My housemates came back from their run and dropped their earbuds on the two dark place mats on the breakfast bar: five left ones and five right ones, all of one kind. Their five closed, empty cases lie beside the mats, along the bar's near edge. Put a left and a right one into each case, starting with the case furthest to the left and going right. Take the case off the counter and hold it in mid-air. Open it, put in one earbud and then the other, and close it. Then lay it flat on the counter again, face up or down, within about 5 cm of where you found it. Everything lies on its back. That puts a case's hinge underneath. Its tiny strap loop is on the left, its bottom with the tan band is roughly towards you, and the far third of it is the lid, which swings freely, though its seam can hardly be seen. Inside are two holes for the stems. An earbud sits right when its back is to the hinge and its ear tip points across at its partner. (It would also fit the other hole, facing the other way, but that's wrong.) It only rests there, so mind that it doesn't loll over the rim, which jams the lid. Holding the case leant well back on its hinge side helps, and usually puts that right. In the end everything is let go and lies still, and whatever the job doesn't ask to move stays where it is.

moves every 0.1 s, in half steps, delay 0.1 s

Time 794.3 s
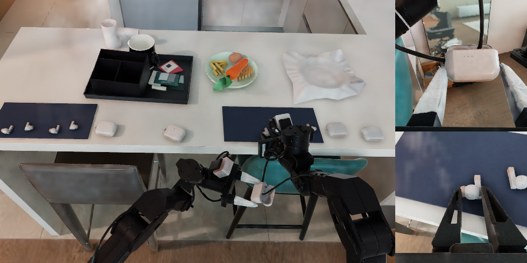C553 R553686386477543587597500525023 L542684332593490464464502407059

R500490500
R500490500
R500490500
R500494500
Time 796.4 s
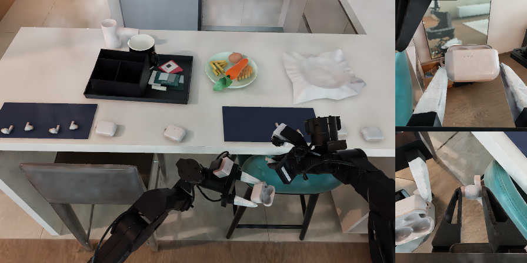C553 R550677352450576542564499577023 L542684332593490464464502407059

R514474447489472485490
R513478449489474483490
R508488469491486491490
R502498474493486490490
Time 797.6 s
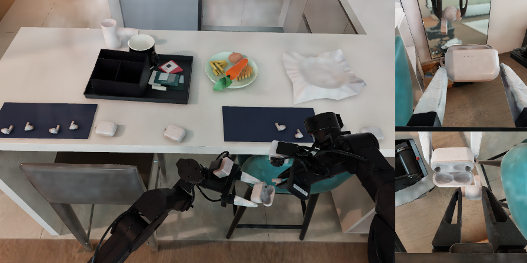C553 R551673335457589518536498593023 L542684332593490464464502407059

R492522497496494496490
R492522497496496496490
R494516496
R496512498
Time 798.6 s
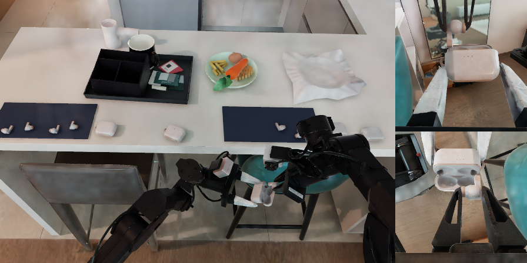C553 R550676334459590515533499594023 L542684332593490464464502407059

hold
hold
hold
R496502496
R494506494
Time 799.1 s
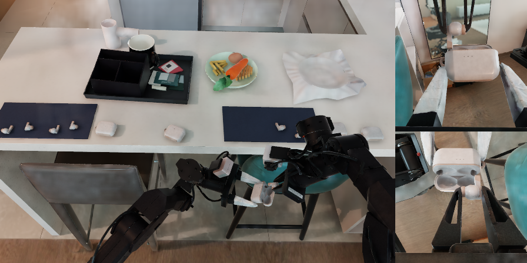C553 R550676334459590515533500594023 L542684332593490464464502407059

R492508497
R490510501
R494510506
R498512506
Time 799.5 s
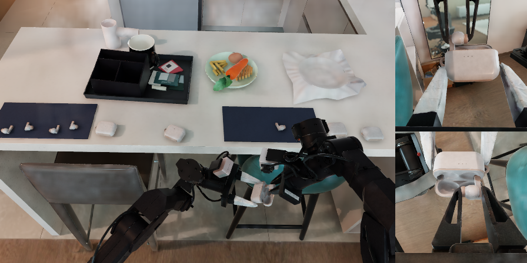C553 R548679334459590514532500595023 L542684332593490464464502407059

R496508506500502498490
R492508505498502494490
R488506505495502488490
R484504505495500484490
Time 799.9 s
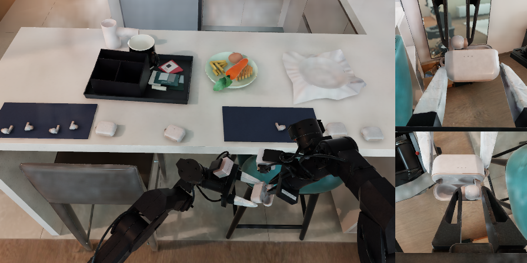C553 R547680335462591514533499594023 L542684333593491465465501407059

R484502505495500486490
R488500503497500492490
hold
hold
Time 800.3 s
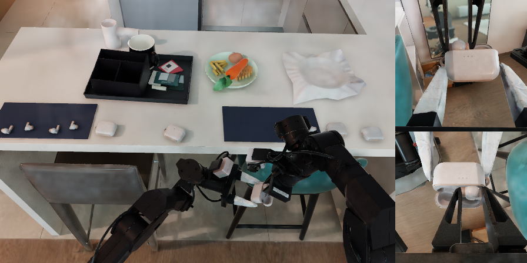C553 R545680335469594512533499594023 L542684333593491465465501406059

hold
hold
R500500502500500500514
R500500502500500500507
hold
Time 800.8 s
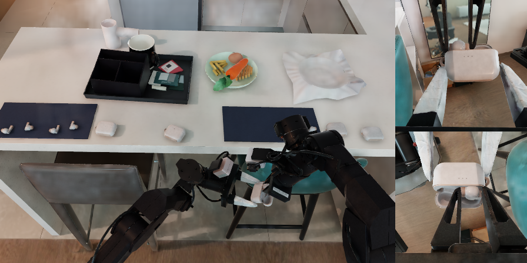C553 R545680336469594512533499594028 L542684333593490465465501406059

hold
hold
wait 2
R506494498
R512488495
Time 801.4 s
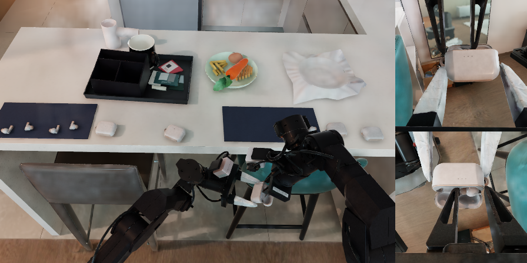C553 R545680336469594512533499594030 L542684333593490465465501406059

R518480505502506504500
R527474516503510508500
R534474534507520516500
R537478546511528521500
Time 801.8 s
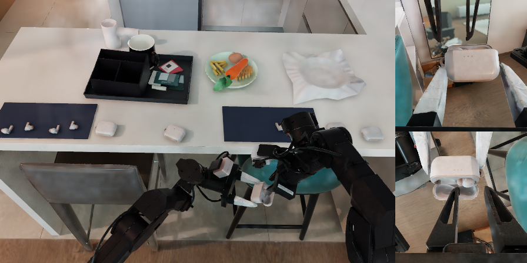C553 R548677337466593514537500593030 L542684333593491465465501406059

R539486547511532521500
R537488548511532519500
R533490550515530519504
R531494550517530519500
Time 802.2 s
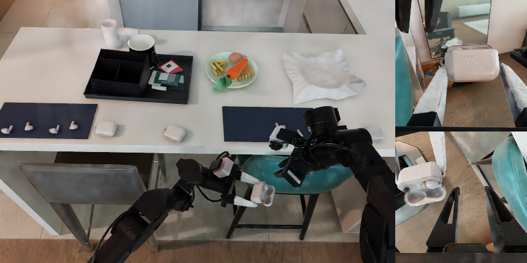C553 R554675347458586528556500583031 L542684333593491465465501406059

R533498548517530519500
R533496548517530517500
R531498550517530517500
R529500550519530515500
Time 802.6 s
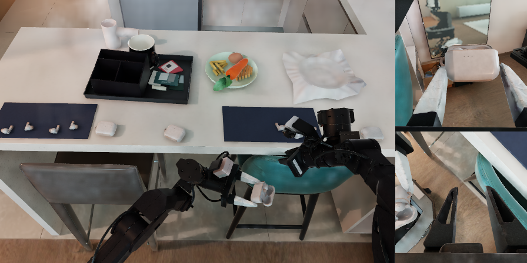C553 R559675358455576547572500569033 L542684333593490465465501406059

R529502550519530515500
R529502550521530513500
R527504550523530510500
R525506550521530511500
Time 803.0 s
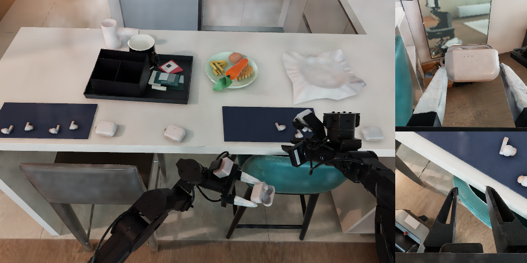C553 R564676369460563566586500552033 L542684333593491465465501406059

R521510551521528511500
R519512551521528509500
R510518529510516503500
R502520524508512503500
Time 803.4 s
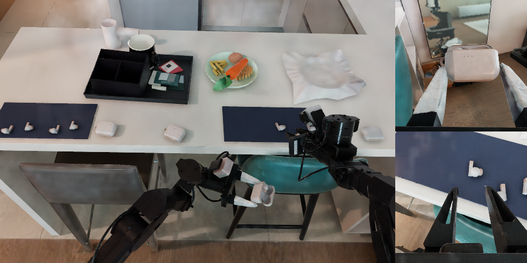C553 R569675379471550582594500533033 L542684333593491465465501406059

R498514526512516503500
R496516526512514503500
R493520518506510502500
R495518514
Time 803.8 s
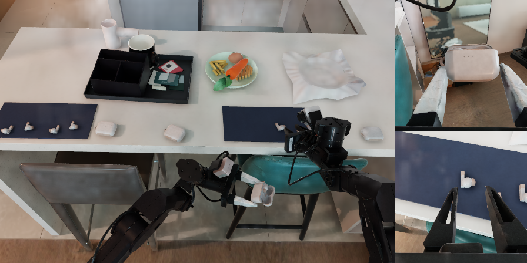C553 R570677385480542588597499522033 L542684333593491465465501406059

R493516509
R495514508
R495510510
R495510512
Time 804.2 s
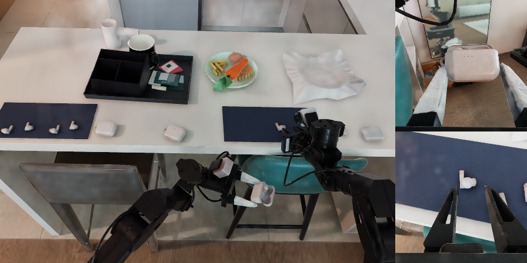C553 R569680386481543588598499522033 L542684333593491465465501406059

R495510510
R496506506
hold
R498496500
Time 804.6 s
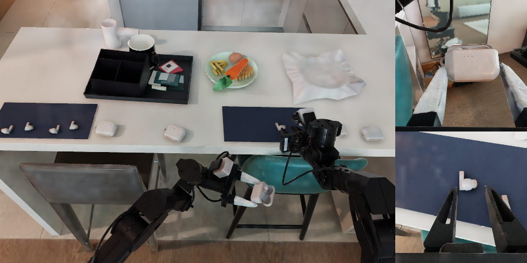C553 R569682387481543588598499522033 L542684333593491465465501406059

R496498500
R496498500
hold
hold
hold
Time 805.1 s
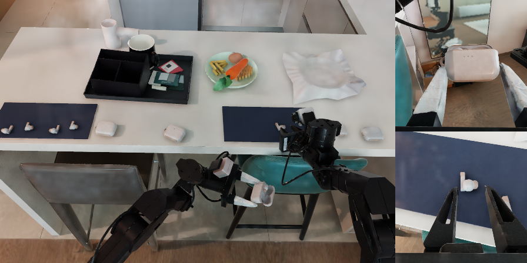C553 R569682388480542588598499522033 L542684333593491465465501406059

hold
R499512510
R495526520
R494540524
R494542522
R497530516
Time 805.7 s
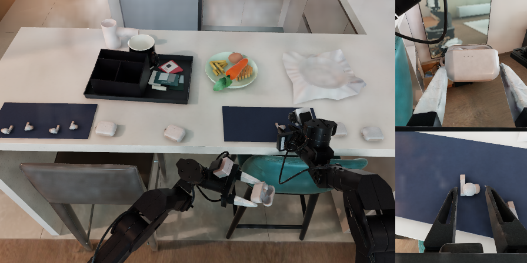C553 R568686391480542589598499522033 L542684333593491465465501406059

R499516510
R499508508
R500506504502500500466
R500506502500500500466
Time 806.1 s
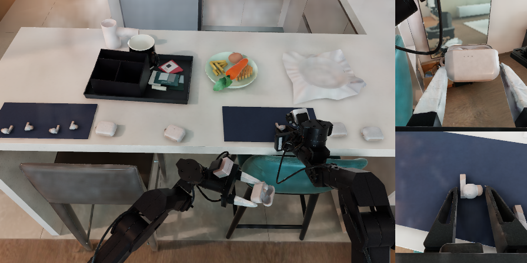C553 R567688393480542589598499522028 L542684333593491465465501406059

R500504500500500500477
R500504500498500500477
R500504498498500500477
R500498498
R500490500
R500476500
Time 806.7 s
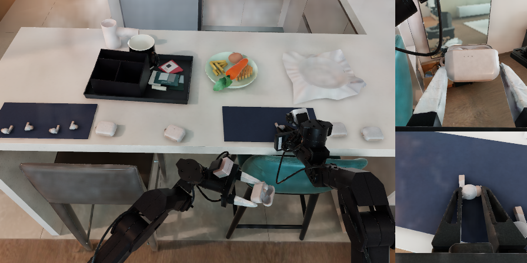C553 R567688393480541589598499522024 L542684333593491465465501406059

R500468500
R500474500
R500478502
R500490500
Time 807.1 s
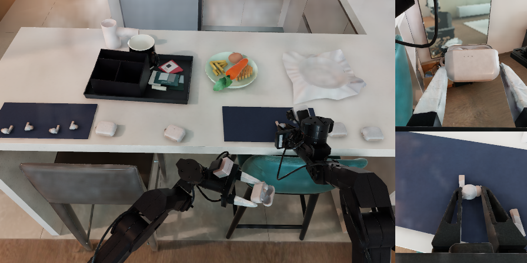C553 R567686393480543588598499522024 L542684333593491465465501406059

R500494500
R500494500
R500494500
R500494500
R502494500
R500496500
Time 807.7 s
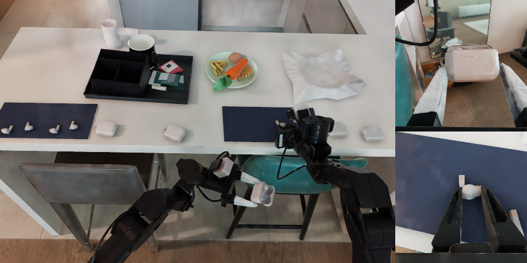C553 R567685393480542588598499522024 L542684333593491465465501406059

hold
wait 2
R497498482496492500490
R492496464490486499490
R492492446486478495490
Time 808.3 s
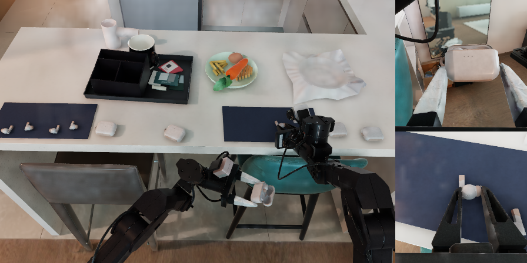C553 R565685390476545586596500527023 L542684333593491465465501406059

R492488436484474495490
R495486432483476493490
R497484432483476493490
R493482430483474493490
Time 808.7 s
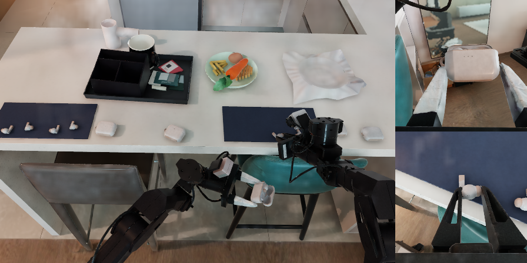C553 R562683379464555576590500543023 L542684333593491465465501406059

R495480432483476491490
R496478434483476489490
R494474436485474491490
R494472438487474491490
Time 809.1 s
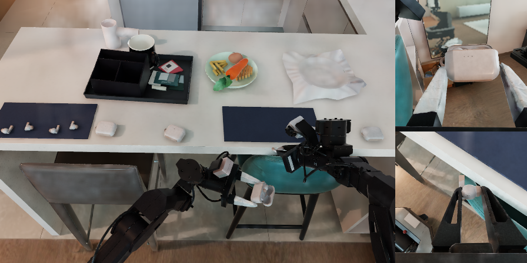C553 R560681365455566560580500560023 L542684333593491465465501406059

R496474438487476489490
R494474438487476487490
R492474438487474487490
R488474439489472487490
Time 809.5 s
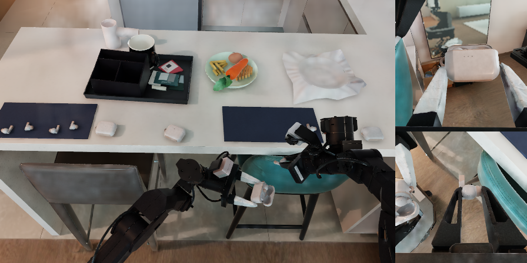C553 R559677352452576544568500573023 L542684333593491465465501406059

R484476437489472487490
R482478435489474487490
R482480437491474487490
R487488463495484490490
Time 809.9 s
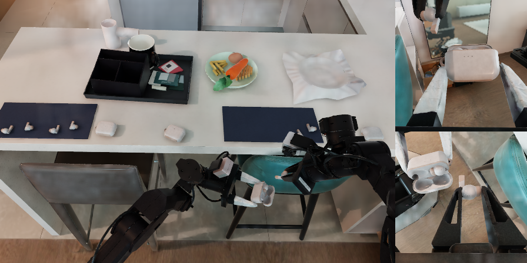C553 R556673339453583528553501585023 L542684333593491465465501406059

R486496469495486492490
R484502465495482490490
R479502461495482490490
R486500477498490494490
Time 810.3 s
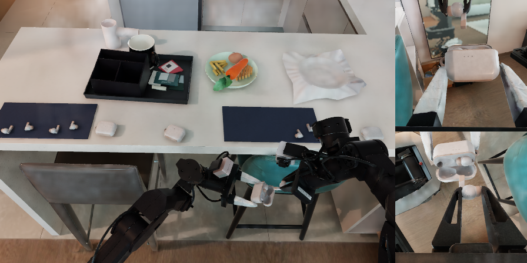C553 R553672332456587520543501590023 L542684333593491465465501406059

R487508487498494496490
R487516493498494496490
R485518491498494498490
R490516495500496498490
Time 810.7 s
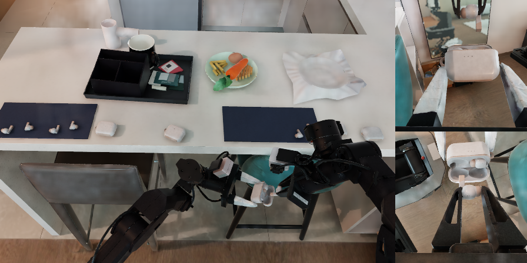C553 R550673329457589517539501592023 L542684333593491465465501406059

R492516495500496498490
R490512495500496498490
R489514493498496498490
R492510495
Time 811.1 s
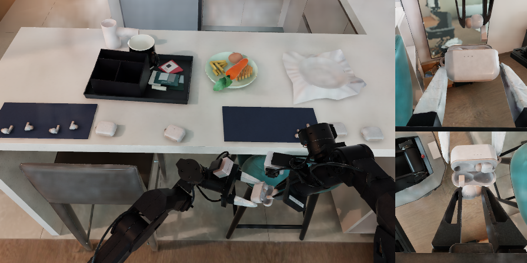C553 R549675329458589516537501593023 L542684333593491465465501406059

R496508496
R498504500
hold
hold
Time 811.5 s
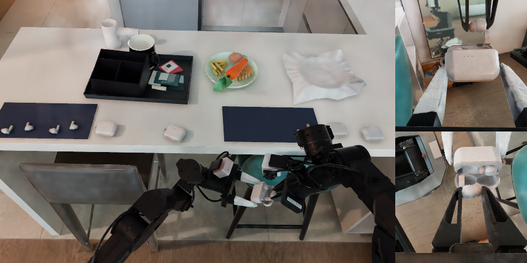C553 R548676328458590515536501593023 L542684333593491465465501406059

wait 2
R496506500
R494508502502500498490
R490512503
R488514501
R492514497
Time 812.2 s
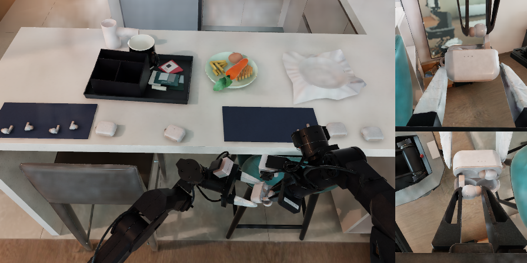C553 R546677329459590516536499593023 L542684333593491465465501406059

R494514494
R492512497498500496490
R490508501497500492490
R488504505495500488490
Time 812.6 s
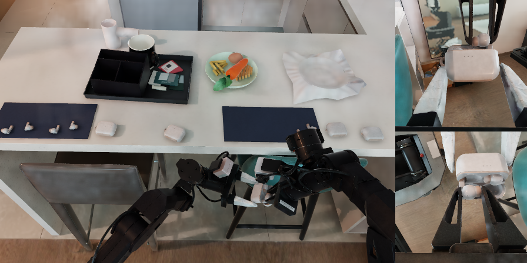C553 R545680328461591516536499593023 L542684333593491465465501406059

R487504509493500486490
R487506509493500486490
R490506507495500492490
R496502502
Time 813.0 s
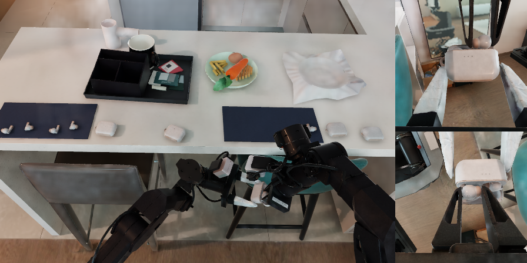C553 R543680329469594513536499593023 L542684333593491465465501406059

hold
hold
hold
R498500502500500500514
R498500502500500500507
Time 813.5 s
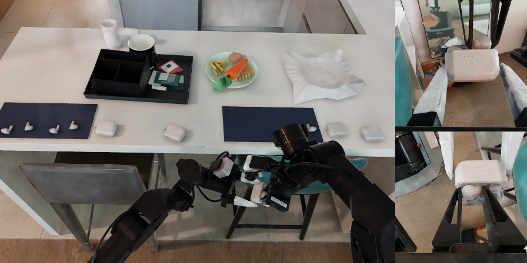C553 R543680329470595513536499593024 L542684333593491465465501406059

hold
hold
hold
hold
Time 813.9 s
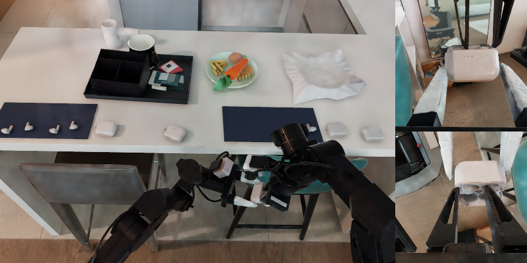C553 R543680330470594513536499593030 L542684333593491465465501406059

hold
R506496498
R512488495
R518484499505500510500
R522484505509500521500
R538486503512502529500
R544488501514504533500
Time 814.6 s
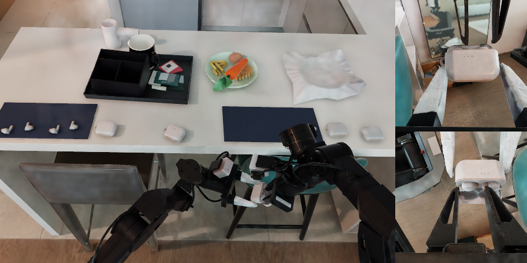C553 R544679329460591514534500594030 L542684333593491465465501406059

R544502497514504533491
R542512493514502533491
R534522492512502529488
R526522492510504523492
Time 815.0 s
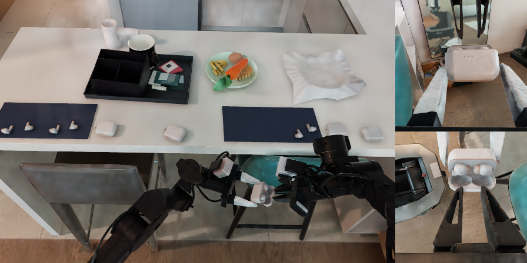C553 R550679329439576522534500594020 L542684333593491465465501406059

R518518493507504520500
R512510495505502512500
R510510497505502510494
R506510500507500512494
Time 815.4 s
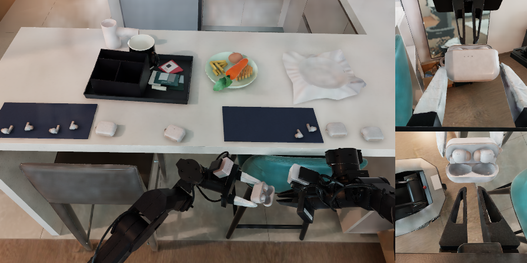C553 R552683329430567525535500594013 L542684333593491465465501406059

R510514497507502514500
R510514497505502514500
R510516497505502512500
R508510499502502506500
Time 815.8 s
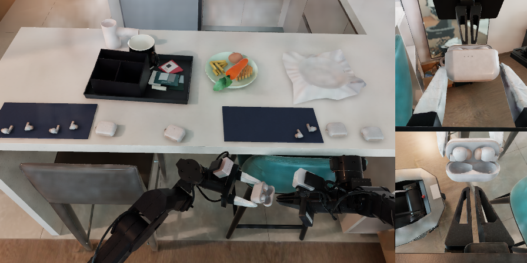C553 R553684329424558529534498594008 L542684333593491465465501406059

R506506498
R504502500
R506502500
R504502500
R504502500
R504502500
R504502500
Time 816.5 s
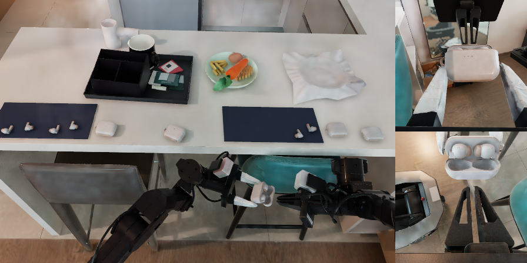C553 R553685328423557529535499594008 L542684333593491465465501406059

hold
hold
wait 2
R492508503
R486518505
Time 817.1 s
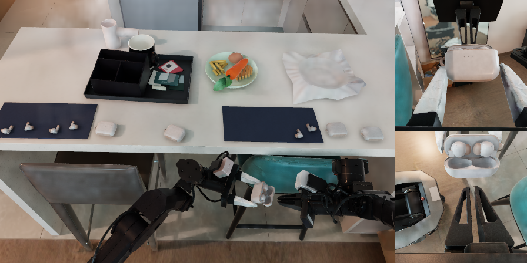C553 R553685329424557530535499594008 L542684333593491465465501406059

R480522505
R476520504
R480504501
R486490499
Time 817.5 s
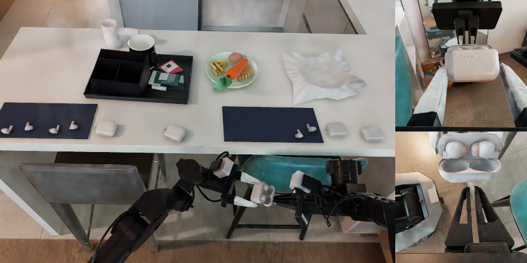C553 R551688330424557530536499593008 L542684333593491465465501406059

R496482500
R502478502
R502476502
R500474500
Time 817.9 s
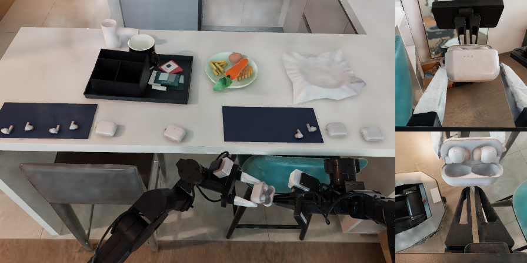C553 R550687330424558528535501594008 L542684333593491465465501406059

R494472502
R490472503
R486474503
R484478503
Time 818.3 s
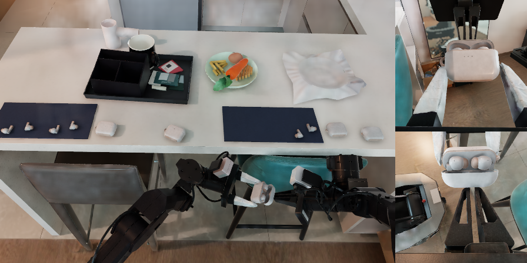C553 R550684330424558529536500593008 L542684333593491465465501406059

R480480503
R480482505
R482486503
R484488503
